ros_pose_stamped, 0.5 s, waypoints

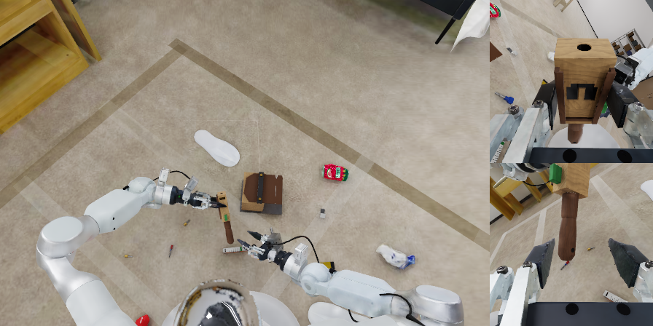R 351 -54 321, 54 78 -31, 62 -62 -48, 57. L 458 23 375, -13 -98 -17, -60 -6 80, 44. Camera 80 -30 1531, 43 -2 -90, -1 -100 2
right_pose: {position: {x: 0.3510, y: -0.0541, z: 0.3212}, orientation: {x: -0.790, y: -0.173, z: -0.432, w: 0.399}}
right_gripper: {position: 0.0572}
left_pose: {position: {x: 0.4581, y: 0.0229, z: 0.3753}, orientation: {x: 0.709, y: -0.282, z: 0.159, w: 0.626}}
left_gripper: {position: 0.0440}

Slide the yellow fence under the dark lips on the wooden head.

right_pose: {position: {x: 0.3286, y: -0.2085, z: 0.2232}, orientation: {x: -0.806, y: -0.410, z: -0.317, w: 0.287}}
right_gripper: {position: 0.0581}
left_pose: {position: {x: 0.3961, y: -0.0119, z: 0.3687}, orientation: {x: 0.640, y: -0.436, z: 0.150, w: 0.615}}
left_gripper: {position: 0.0000}
